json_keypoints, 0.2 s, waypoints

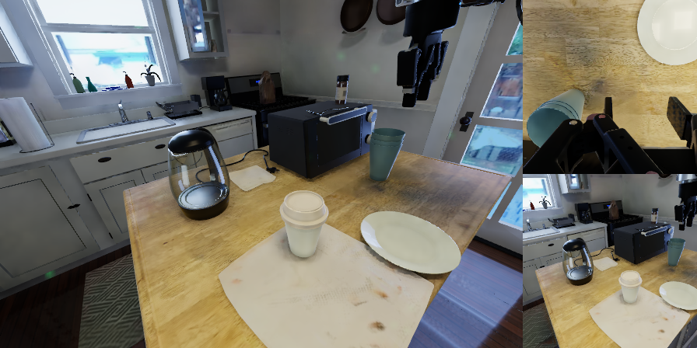R 523 -106 276, -6 -8 -99, 7 99 -9, 55. Camera 376 410 353, 71 -53 -46, -62 -78 -7
{"arm": {"points": [529.5, -96.1, 395.3, 520.0, -143.6, 279.2, 525.1, -68.8, 272.6]}}

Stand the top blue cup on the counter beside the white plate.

{"arm": {"points": [559.4, -127.4, 392.0, 551.0, -174.0, 276.3, 554.6, -104.8, 269.2]}}
